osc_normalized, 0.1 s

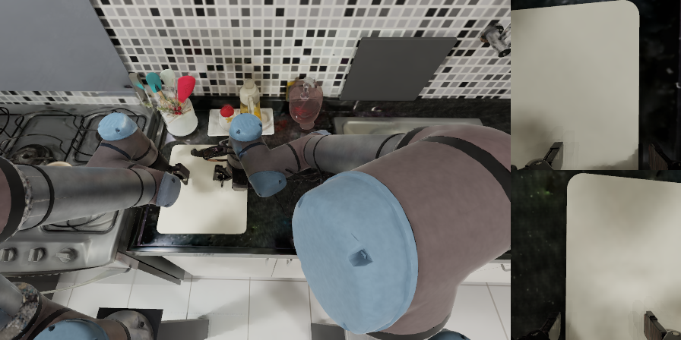R 451 84 19, -1 15 -99, -1 99 15, 87. L 452 293 21, 1 -16 -99, -1 99 -16, 88. Camera 72 1 806, 49 2 -87, 2 -100 -1

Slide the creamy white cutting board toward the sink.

[-0.002, -0.005, -0.004, 0.000, 0.001, -0.004, -1.00, -0.001, -0.002, -0.006, 0.000, 0.000, 0.000, -1.00]
